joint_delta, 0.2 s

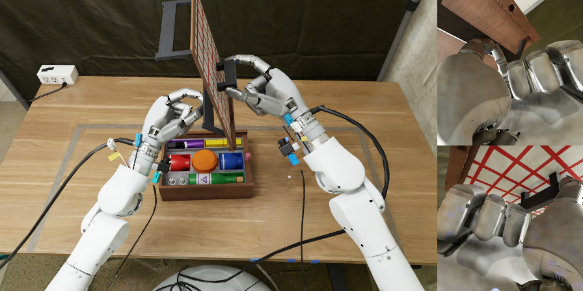R joints -59 -35 -7 -126 28 -1 11, 497 -37 462, -2 100 10, -100 -2 1, 67, tips -72 -126 229, -71 -209 229, -31 -147 129, -10 -149 125, 9 -156 118. L joints 60 24 19 -114 -22 -12 -1, 498 10 401, 3 -97 25, 100 3 0, 0, tips -43 161 210, -44 167 213, -20 149 122, 1 151 118, 20 157 110. Camera 26 -13 889, 59 0 -80, -1 -100 0

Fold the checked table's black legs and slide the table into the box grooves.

R500500500500500500500456t500500500i500500500m500500500l500500500 L489496505473505532515500t500500500i500500500m500500500
